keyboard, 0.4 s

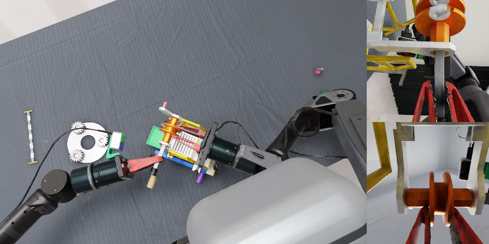R -10 652 129, -93 1 37, -37 1 -93, 19. L -66 663 64, 96 -1 27, -1 -100 0, 9. Camera 923, 0 97 23, 100 0 0

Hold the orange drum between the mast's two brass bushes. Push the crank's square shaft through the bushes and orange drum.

R> x19 L> d4 w9 x9
